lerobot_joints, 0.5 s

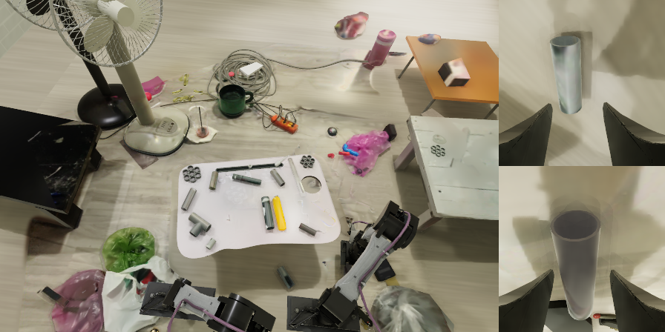R joints -35 149 59 2 1 -29, 220 -410 -235, 2 -2 -100, -11 -99 2, 57. L joints -109 133 28 31 -5 20, -46 11 -182, 0 -27 -96, -78 60 -17, 51. Camera -110 21 985, 55 3 -84, 9 -100 2
{"right_j1.pos": -35.1, "right_j2.pos": 149.4, "right_j3.pos": 59.5, "right_j4.pos": 1.5, "right_j5.pos": 0.5, "right_j6.pos": -29.1, "right_grip.pos": 65, "left_j1.pos": -108.8, "left_j2.pos": 133.4, "left_j3.pos": 27.5, "left_j4.pos": 30.8, "left_j5.pos": -5.0, "left_j6.pos": 20.5, "left_grip.pos": 58}

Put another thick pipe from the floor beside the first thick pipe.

{"right_j1.pos": -35.1, "right_j2.pos": 150.4, "right_j3.pos": 60.2, "right_j4.pos": 0.6, "right_j5.pos": 0.3, "right_j6.pos": -29.1, "right_grip.pos": 65, "left_j1.pos": -108.8, "left_j2.pos": 133.4, "left_j3.pos": 27.5, "left_j4.pos": 30.8, "left_j5.pos": -5.0, "left_j6.pos": 20.5, "left_grip.pos": 59}
